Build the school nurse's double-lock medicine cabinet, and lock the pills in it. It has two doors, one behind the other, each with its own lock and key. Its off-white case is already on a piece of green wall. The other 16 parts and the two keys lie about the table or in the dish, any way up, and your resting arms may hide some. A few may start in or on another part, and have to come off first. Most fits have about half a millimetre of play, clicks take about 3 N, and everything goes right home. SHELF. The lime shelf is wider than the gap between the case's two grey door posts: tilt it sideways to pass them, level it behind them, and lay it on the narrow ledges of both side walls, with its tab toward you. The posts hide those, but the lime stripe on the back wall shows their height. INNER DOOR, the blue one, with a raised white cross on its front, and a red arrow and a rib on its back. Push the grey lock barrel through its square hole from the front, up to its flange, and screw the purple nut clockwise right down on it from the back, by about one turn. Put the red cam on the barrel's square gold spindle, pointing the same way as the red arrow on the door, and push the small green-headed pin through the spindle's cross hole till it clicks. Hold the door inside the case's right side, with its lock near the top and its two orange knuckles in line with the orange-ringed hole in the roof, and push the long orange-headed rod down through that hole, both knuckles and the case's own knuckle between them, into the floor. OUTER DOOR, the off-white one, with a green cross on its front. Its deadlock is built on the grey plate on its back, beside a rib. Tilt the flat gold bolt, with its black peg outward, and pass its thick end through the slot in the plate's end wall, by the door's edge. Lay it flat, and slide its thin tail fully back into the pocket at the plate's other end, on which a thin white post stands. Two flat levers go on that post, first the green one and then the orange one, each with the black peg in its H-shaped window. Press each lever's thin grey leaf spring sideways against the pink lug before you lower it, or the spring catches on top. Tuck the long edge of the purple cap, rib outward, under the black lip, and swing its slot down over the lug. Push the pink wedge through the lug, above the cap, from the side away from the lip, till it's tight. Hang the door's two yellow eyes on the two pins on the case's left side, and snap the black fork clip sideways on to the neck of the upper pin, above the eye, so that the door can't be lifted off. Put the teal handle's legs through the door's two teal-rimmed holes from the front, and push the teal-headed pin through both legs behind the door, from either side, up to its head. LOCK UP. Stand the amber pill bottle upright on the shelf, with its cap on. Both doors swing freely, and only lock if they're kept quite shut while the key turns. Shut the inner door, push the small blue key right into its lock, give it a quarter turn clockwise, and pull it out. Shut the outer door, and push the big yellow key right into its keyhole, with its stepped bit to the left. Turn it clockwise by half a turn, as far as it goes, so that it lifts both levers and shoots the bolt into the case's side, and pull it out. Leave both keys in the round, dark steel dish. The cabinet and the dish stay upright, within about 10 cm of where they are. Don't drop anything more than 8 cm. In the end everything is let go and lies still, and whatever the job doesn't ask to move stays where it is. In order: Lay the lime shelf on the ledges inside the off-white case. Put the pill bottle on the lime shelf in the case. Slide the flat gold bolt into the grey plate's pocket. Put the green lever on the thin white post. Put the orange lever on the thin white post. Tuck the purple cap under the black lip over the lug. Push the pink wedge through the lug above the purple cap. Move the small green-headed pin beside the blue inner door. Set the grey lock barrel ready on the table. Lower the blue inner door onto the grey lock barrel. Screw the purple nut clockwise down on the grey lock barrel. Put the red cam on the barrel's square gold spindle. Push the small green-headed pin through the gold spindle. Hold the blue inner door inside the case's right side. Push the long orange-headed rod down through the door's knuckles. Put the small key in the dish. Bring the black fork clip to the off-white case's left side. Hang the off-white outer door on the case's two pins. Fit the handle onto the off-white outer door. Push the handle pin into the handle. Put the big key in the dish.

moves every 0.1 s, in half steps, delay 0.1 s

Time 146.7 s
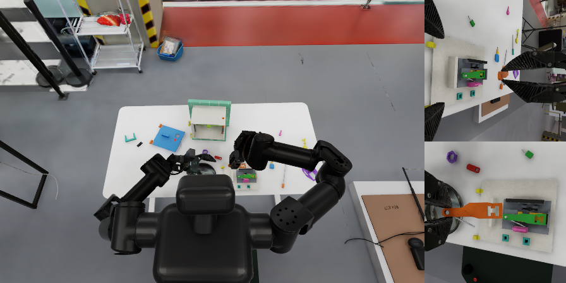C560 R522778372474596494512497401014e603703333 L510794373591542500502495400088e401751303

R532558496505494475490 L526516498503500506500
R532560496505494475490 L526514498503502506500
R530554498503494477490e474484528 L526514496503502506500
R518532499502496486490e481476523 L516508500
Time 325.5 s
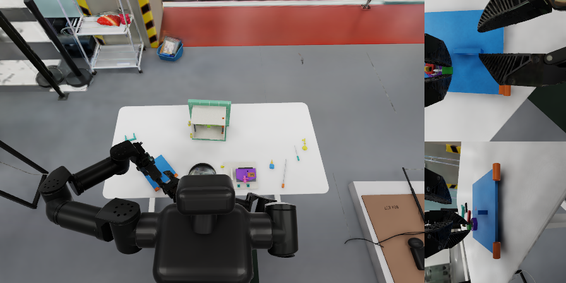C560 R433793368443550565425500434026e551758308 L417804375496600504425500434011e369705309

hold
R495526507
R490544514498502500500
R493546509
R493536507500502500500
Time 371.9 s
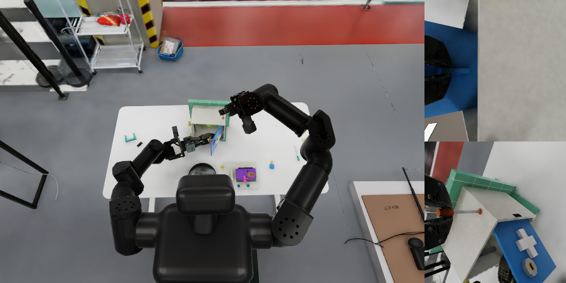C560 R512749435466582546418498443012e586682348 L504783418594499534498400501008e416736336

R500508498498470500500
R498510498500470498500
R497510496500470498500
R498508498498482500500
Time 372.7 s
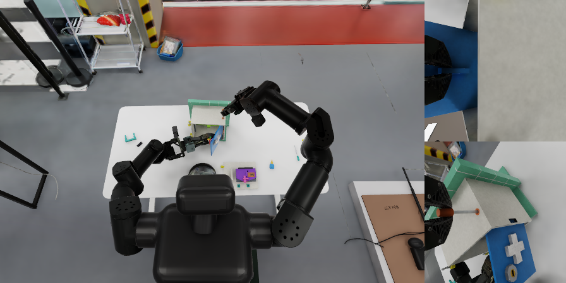C560 R512751435455583534437498422012e585680348 L504783418594499534498400501008e416736336

R500504498500512500500
R502508500500526500500
R502510500500530500500
R502508500498528500500
R504508499498528500500
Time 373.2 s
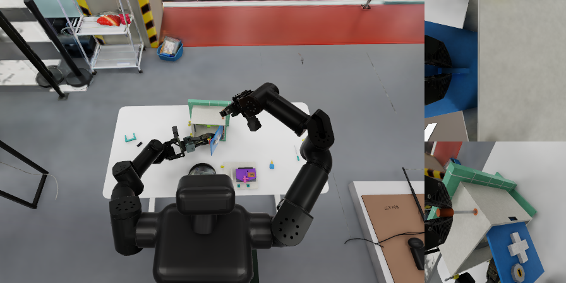C560 R512752435462583542424498435012e585682348 L504783418594499534498400501008e416736336

R504510499500530500500
R504510499500516500500
R502506500
hold
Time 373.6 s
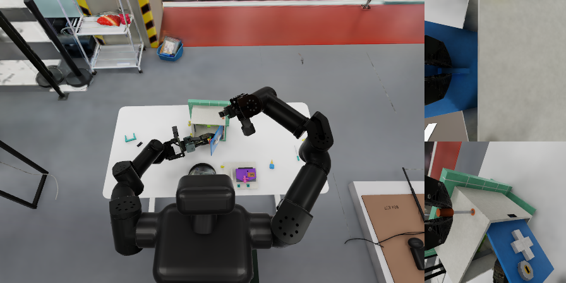C560 R513753435469583547415498447012e585685348 L504783418594499534498400501008e416736336

hold
hold
L502500502
L506500503
L505500503
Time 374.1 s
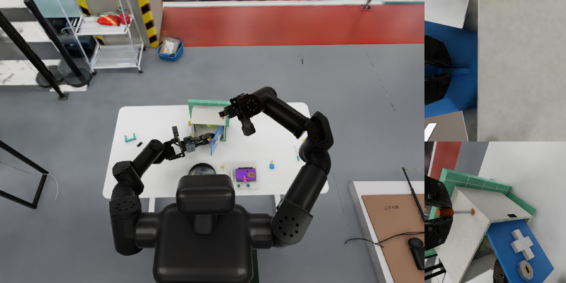C560 R513753435468583547415498447012e585685348 L504783418594499534498400501008e416736336

L504500501
L504500501
L504500501
L504500501
L504500501
L504500501
L504500501
L504500501
L504500501
L504500501
L504500501
L504500501
R500504500500488498500 L504500501
R498508500498474498500 L504500501
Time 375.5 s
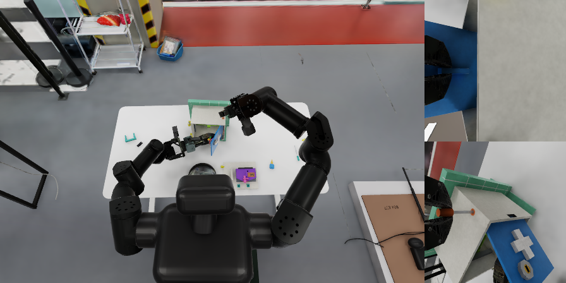C560 R513753435468583546416498445012e585685348 L504783418594499534498400501008e417736336

R498510500497470496500 L504500501
R498512500497470496500 L504500501
R496514501499468496500 L504500501
R496516501499468496500 L504500501
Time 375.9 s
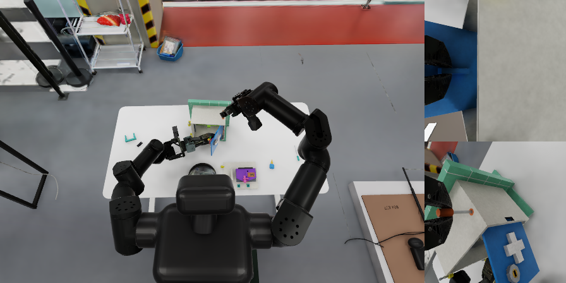C560 R512754435459584536430497428012e583682349 L504783418594499534498400501008e417736336

R496514503499482496500 L504500501
R496508503 L504500501
R496508503 L504500501
R496506503 L504500501
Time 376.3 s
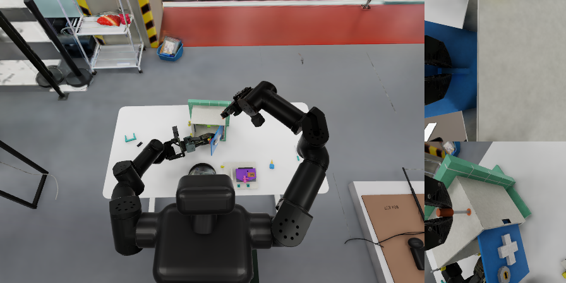C560 R512755435457585531438497421012e582681350 L504783418594499534498400501008e417736336

R496506503 L504500501
R496506503 L504500501
R496506503 L504500501
R496506503 L504500501
R496506503 L504500501
R496506503 L504500501
R496506503 L504500501
R496506503 L504500501
R496506503 L504498501
R498508502502512500500 L504498501
R498512500500526498500 L504500501
R498514500500530498500 L504500501
R500514500500530498500 L504498501
R500514498500530498500 L504498501
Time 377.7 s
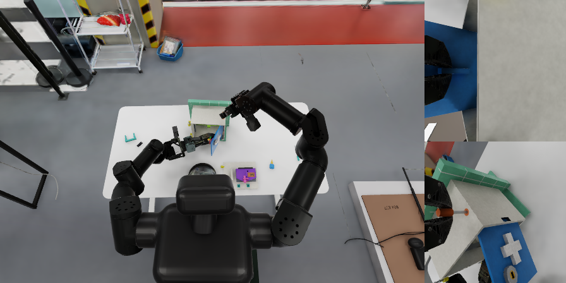C560 R512757435464585538425498434012e581683350 L504783418594499534498400501008e417736336

R500514498499530496500 L504500501
R500510498498516498500
R500508498
R500508498
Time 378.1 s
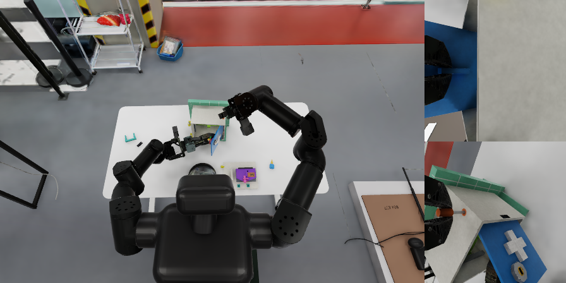C560 R513758435472586543415499447012e581686351 L504783418594499534498400501008e417736336

R500508498
R500508498
R500508498
R500506498
R500506498
R500508498
R500508498
R500506498
R500506498
R500506498
R500506498 L500498502
R500506498 L497500505
R500506498 L497500505
R500506498 L499500504
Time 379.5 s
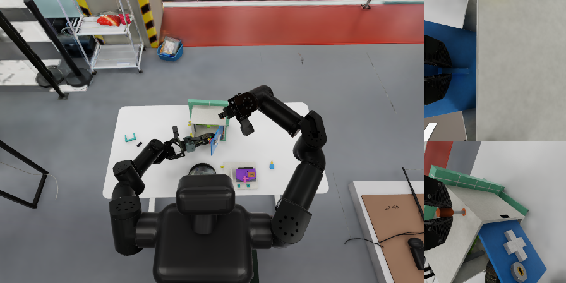C560 R513758435472586542415498447012e581686351 L504783418594499533498400501008e417736337

R500506498
R500504498
R500504498
R500506498
R500506498
R500504498
R500504498
R500504498
R500504498
R500504498
R500504498
R500506498500490498500
R500508498498480498500
R500508500495476497500 L499500504
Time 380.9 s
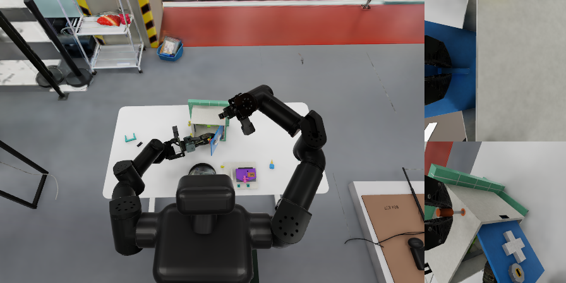C560 R513758435470586541418499443012e580685351 L504783418594499533498400501008e417736337

R500504500495476497500 L499500504
R500504502498476498500 L499500504
R500504502498476498500
R500504502498476498500
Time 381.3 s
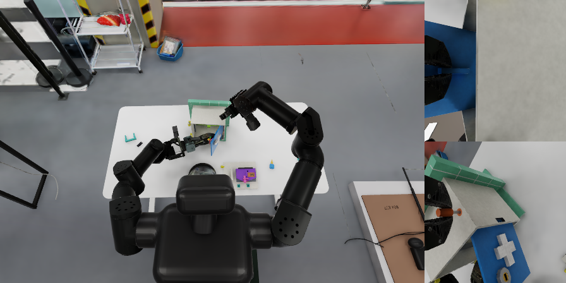C560 R512760435464588532430498429012e578683352 L504783418594499533498400501008e417736337

R501504504499476496500
R501502504500488498500
hold
R501498504
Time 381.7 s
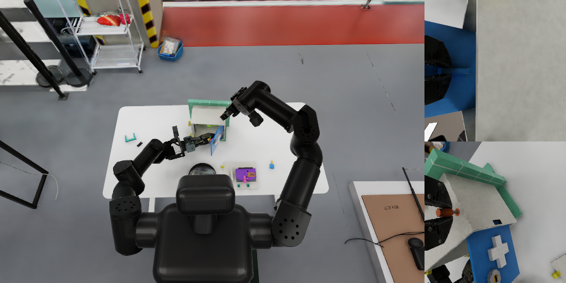C560 R512761434462589526439497421012e576681352 L504783418594499533498400501008e417736337

R501498504
R501498504
R501498504
R501496504
R501496504
R501498504
R501498504
R501498504
R501496504
R501496504
R502502502
R502508500
R504514499504502499500
R504516497
R503516495
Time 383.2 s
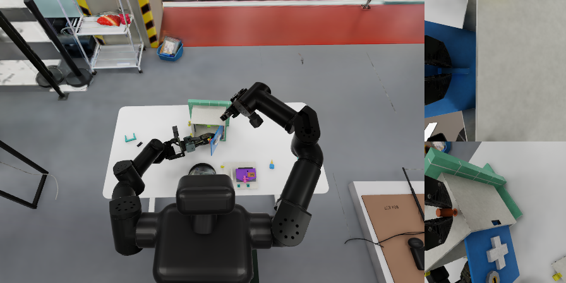C560 R512762435462588528439498421012e577682352 L504783418594499533498400501008e417736337

R505516495
R505512495
R505510495
R505510495
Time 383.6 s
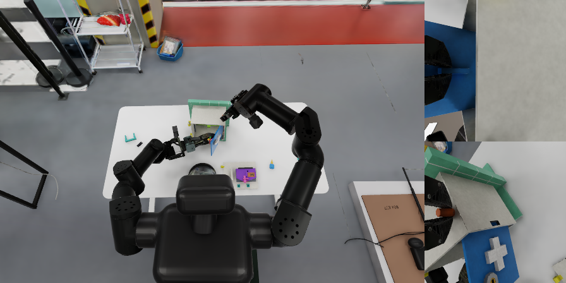C560 R512763435461588528439499421012e578683352 L504783418594499533498400501008e417736337

R505510495
R505510495
R505510495
R505510495
R505510495
R505510495
R505510495
R505510495
R505510495
R505510495
R504512497500514500500
R502512500500528502500
R502514500500532502500
R500514502500530502500
R501516504501530504500
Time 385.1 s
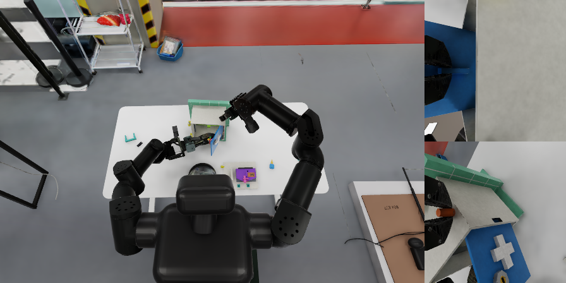C560 R512763435466587536425498434012e579686351 L504783418594499533498400501008e417736337

R499516504503532504500
R498516502500518502500
R498516502
R500516502
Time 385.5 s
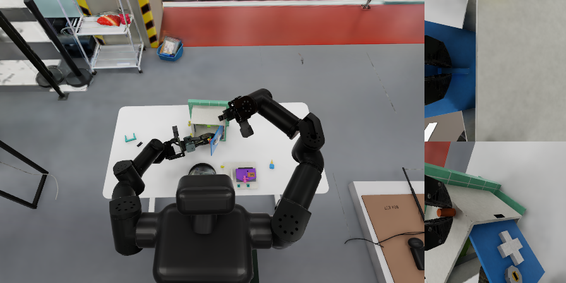C560 R512763435471586542415497447012e581689351 L504783418594499533498400501008e417736337

R500500500500500500500
hold
R505496493
R505496493
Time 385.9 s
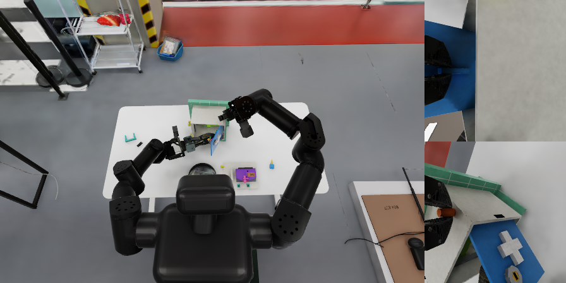C560 R512763435471586542415497447012e581689350 L504783418594499533498400501008e417736337

R505496495
R505496495
R505496495
R505496495
R505496495
R505496495 L498500500
R505496495 L500500498
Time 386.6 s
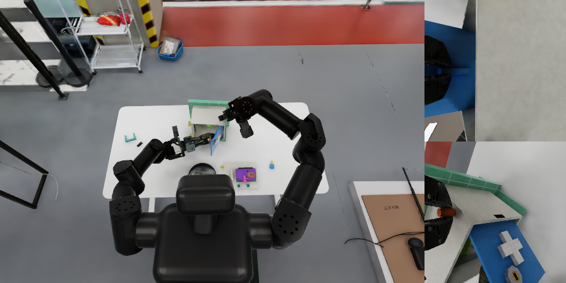C560 R512763435471586543415498447012e581690350 L504783418594499533498400501008e417736337

R505496495
R505496495
R505496495
R505496495
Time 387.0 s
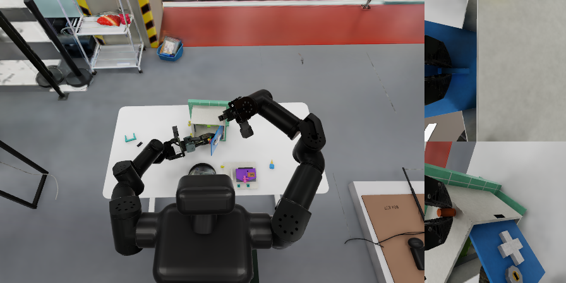C560 R512763435471586543415497447012e581689350 L504783418594499534498400501008e416736336

R505496495
R505496495
R505496495
R505496495
R505496495
R505496495
R505496495
R505496495
R505496495
R501500496498486500500
R498502498500474502500
R494504501500470502500
R492506501500470500500
R490508503502470500500
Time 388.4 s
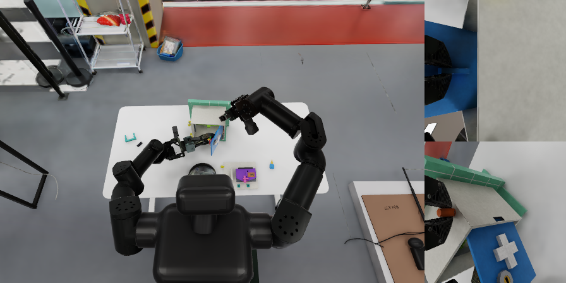C560 R512763435464585538424497435012e582688350 L504783418594499534498400501008e416736336

R500500500500500500500
R500500500500500500500
R500500500500492500500
hold
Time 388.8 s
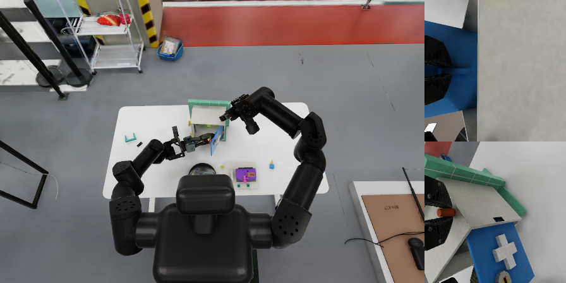C560 R512763435462585537426496433012e582688350 L504783418594499534498400501008e416736336

hold
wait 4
R499504504500510500500
R497508508502522500500
R497508508502518500500
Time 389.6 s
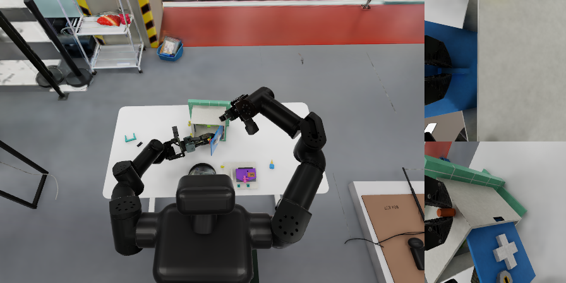C560 R512763435464585538423497436012e582688350 L504783418594499534498400501008e416736336

R496510513504516501500
R496514517504522501500
R494516517504518501500
R494516515502508500500
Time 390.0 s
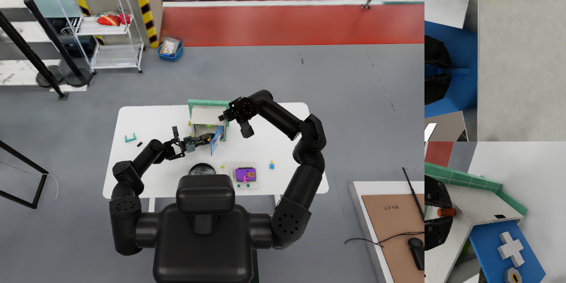C560 R512763435469585543416498446012e582691350 L504783418594499534498400501008e416736336

R500500500500500500500
R500500500500500500500
R498508502
R500504500
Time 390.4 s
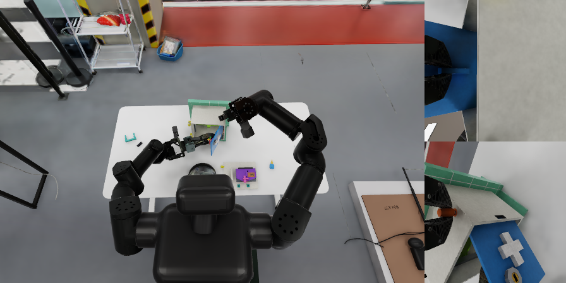C560 R512763435470585544416498446012e582690350 L504783418594499534498400501008e416736336

hold
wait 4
L502500502
L506500501
L504500501
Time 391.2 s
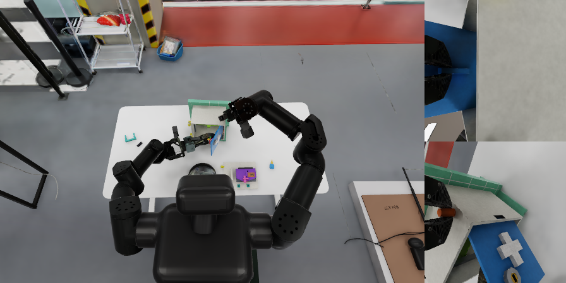C560 R512763435470585544416498446012e582690350 L504783418594499534498400501008e416736336

L504500501
L504500501
L504500501
L504500501
L504500501
L504500501
L504498501
L504498501
L504500501
L504500501
L504500501
L504500501
R494504503500488500500 L504498501
R491506505502474502500 L504498501
R489508508504470501500 L504500501
R487510510504472501500 L504500501
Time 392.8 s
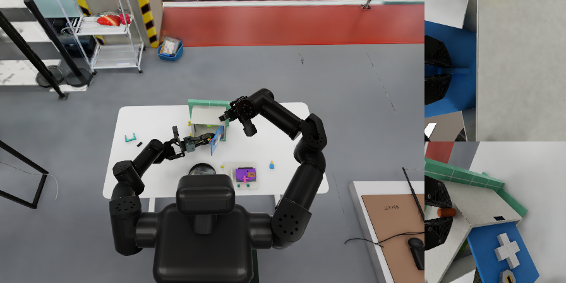C560 R512763435466585541421498438012e582689350 L504783418594499534498400501008e417736336

R500500500500500500500 L504498501
R500500500500500500500 L504500501
R503496495500488502500
R505496495 L504500501
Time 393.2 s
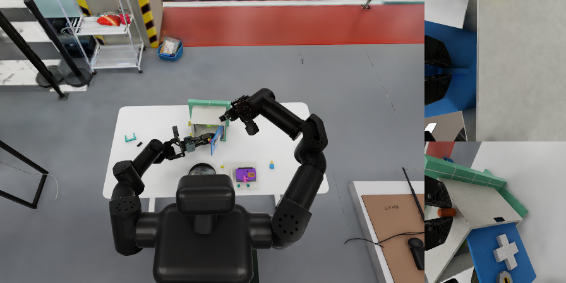C560 R512763435462584539426497433012e583690350 L504783418594499533498400501008e417736336

R504496497 L504500501
R504498497 L504498501
R504498497 L504498501
R504498497 L504498501
R504500497
R502504500500510498500
R501508504500520498500
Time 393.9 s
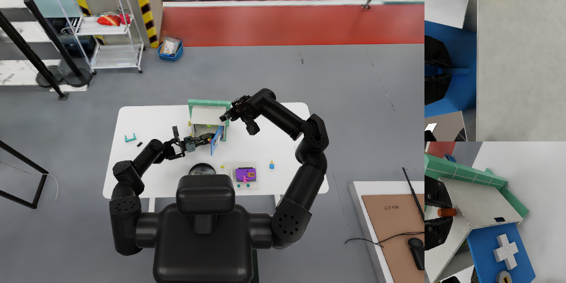C560 R512763435462584539425497433012e584690349 L504783418594499533498400501008e417736336

R499508504500514498500
R497512506502514500500
R495516511502522500500
R495514511502516500500
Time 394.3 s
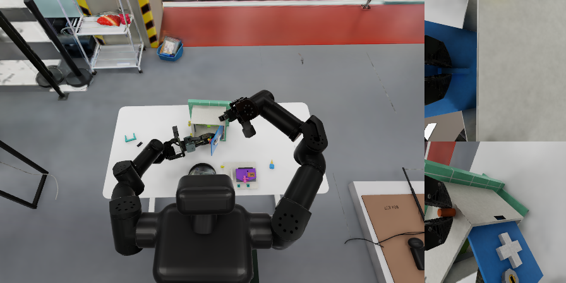C560 R512763435468584544418498443012e583692349 L504783418594499534498400501008e417736336

R495514511502506500500
R495514509
R495514509
R495514509
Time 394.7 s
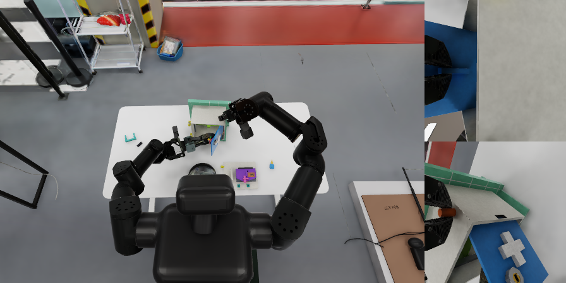C560 R512763436470584545415498447012e583693349 L504783418594499534498400501008e417736336

R495514509
R495514509
R497514508
R497514506
R497514506
R497512506
R497512506
R497514506
R497514506
R497514506
R497514506 L500500502
R499514504 L497500505
R499512504 L497500505
R499512504 L497500505
R499514504 L499500504
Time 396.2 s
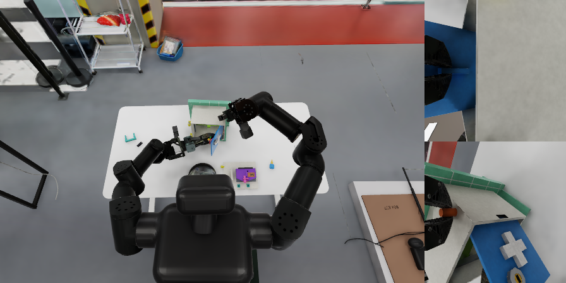C560 R512763436469584546415498447012e583693349 L504783418594499533498400501008e417736337

R499514504 L499500504
R499512504 L499500504
R499512504 L499500504
R499514504 L499500504
R499514504 L499500504
R499512504 L499500504
R499512504 L499500504
R499514504 L499500504
R499514504 L499500504
R499512504 L499500504
R498514502500488498500 L499500504
R496516503500474498500 L499500504
R496516503500470498500 L499500504
R500500500500500500500 L499500504
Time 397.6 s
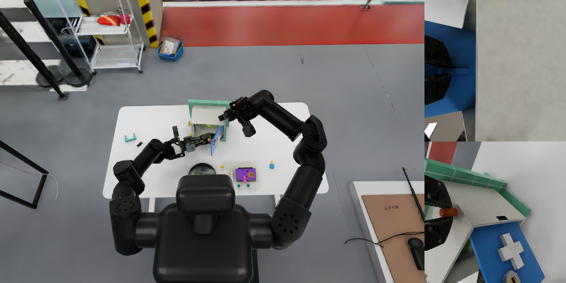C560 R512763436465583543420498440012e583691349 L504783418594499533498400501008e417736337

R500500500500500500500 L499500504
R500504500 L498498502
R502504500
R502504500
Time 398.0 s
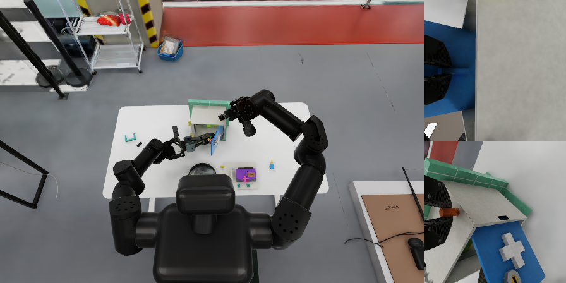C560 R512762436465583543420497440012e583691349 L504783418594499533498400501008e417736337

R502504500
R500504500
R500504500
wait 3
R500508500500506500500
R498512500500510502500
R498516502501512504500
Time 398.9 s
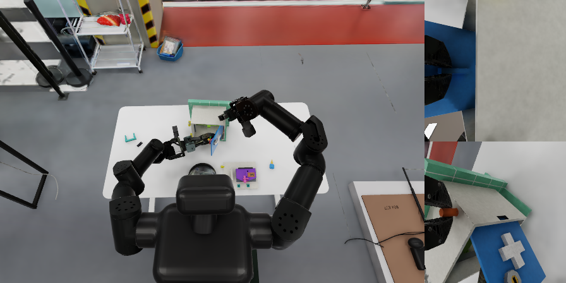C560 R512763436466583543419497441012e583692349 L504783418594499533498400501008e417736337

R500500500500500500500
R500500500500500500500
R502492500
R502492498
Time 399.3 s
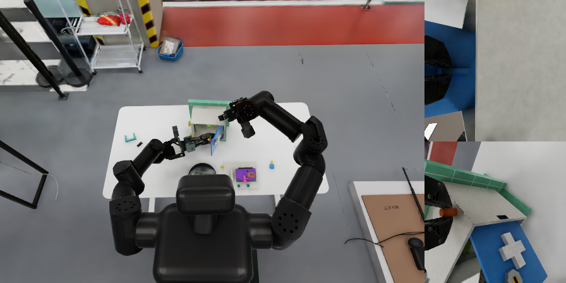C560 R512763436466583544418497443012e583692349 L504783418594499533498400501008e417736337

R502492500
R502492500
R502492500
R502492500
R502492500
R502494500
R502494500
R502494500500500500490
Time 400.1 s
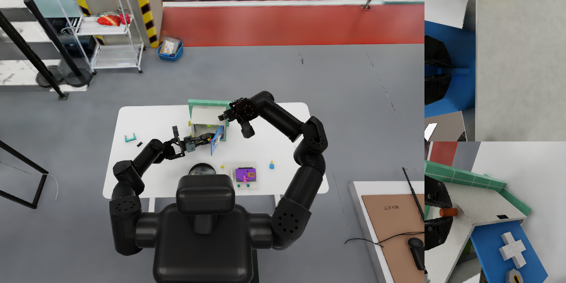C560 R512763436467583545417497444012e583692349 L504783418594499533498400501008e417736337

R502494500 L500500498
R502494500500500500515 L500500498500500500516
R502494500500500500515 L500500500500500500516
R500496500500500500512 L500500498498500500513
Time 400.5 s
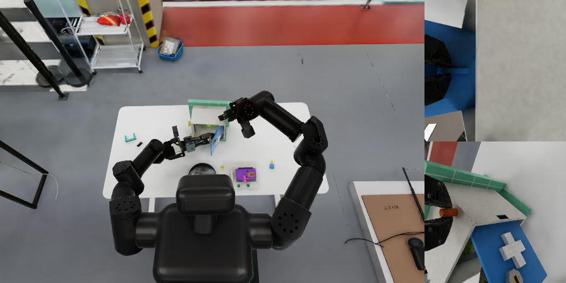C560 R512763436467583544417497444017e583692349 L504783418594499534499400501013e416736336

R494496501500500502505 L501502494498502500506
R496498501 L503502492
L503504494
L503502495
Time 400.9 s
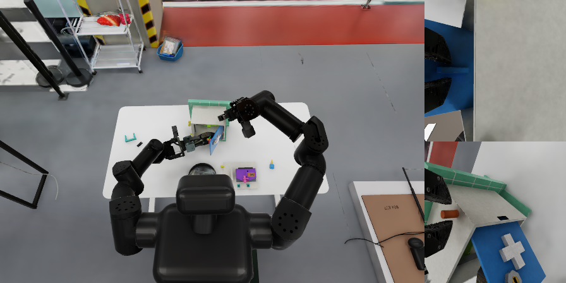C560 R512762436467583545417497444025e584692349 L504783418594499534499400501023e416736336

hold
hold
hold
R501480496 L483500494
R505466491 L470500490
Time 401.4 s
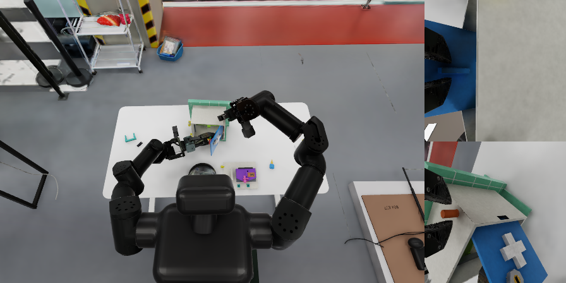C560 R512762436466583544417496444025e584692349 L504783418594499533499400501023e416736336

R507460493 L464502489
R505478495 L483498492
R506482497 L487498494
R507482495 L485498494
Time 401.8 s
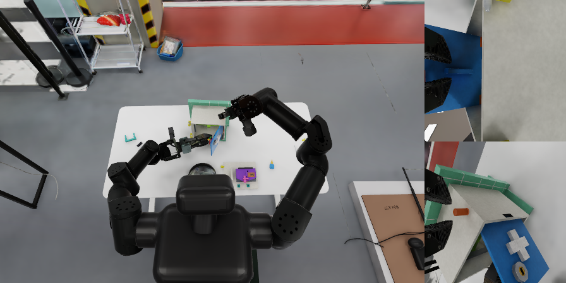C560 R513756434466583544417496444025e585690348 L499783416594499533499400501023e412736334

R506478497 L481500495
R504482497 L485498496
R504484497 L487498496
R505484495 L485498496
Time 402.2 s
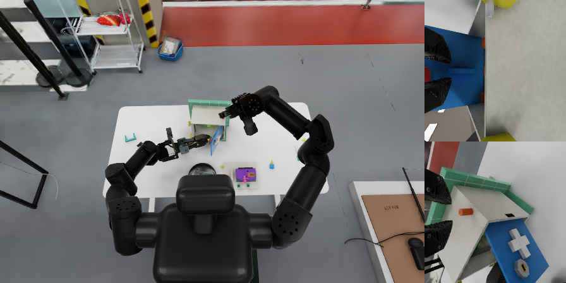C560 R513753434466583544417496444025e586688348 L496783415594499533499400501023e410736333

R505484495 L485500494
R504488497 L489500495
R502494500 L496500499
hold
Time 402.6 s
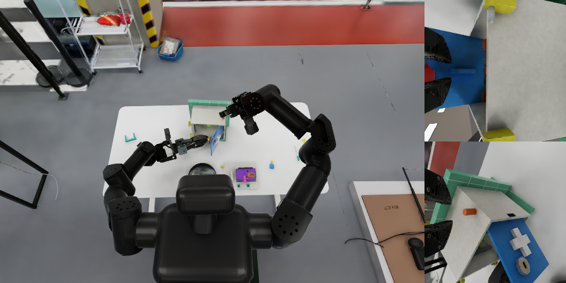C560 R514750433466583544417496444025e587687348 L494783414594499533499400501023e408736333

hold
hold
R503506492493510509475 L494498501
R504512483484518518475 L486498500
R506518483481522523483 L480498501
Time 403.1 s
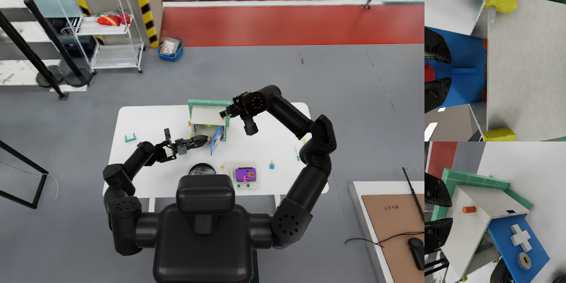C560 R514751432464583543415491448009e588688347 L493783414594499533498400501023e408736333

R506516485481524523500 L478498503
R506518483481524523500 L480498503
R506518483481524525500 L480498503
R506518483481524523500 L480500501
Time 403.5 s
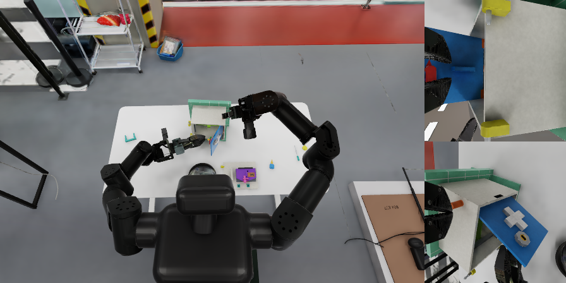C560 R514753428457582538411469465000e592693344 L490782414594499533498400501023e406735333

R503518481481524523500 L480498501
R501518482481522525500 L480498501
R503520479481522523500 L480500501
R503518479481522523500 L482500501
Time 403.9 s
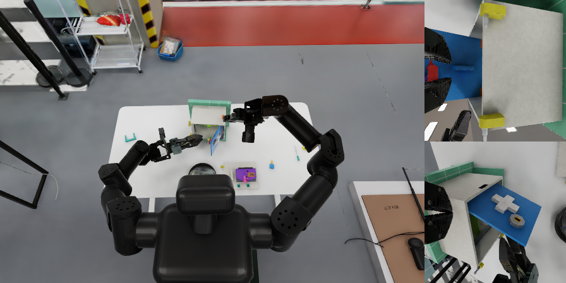C560 R514757424449578535415450486000e597698340 L486782414594499533498400501023e405734332

R501518480481522523500 L482500501
R505518481481524523500 L480498501
R503518479481522523500 L480500501
R503520477481522523500 L480500503
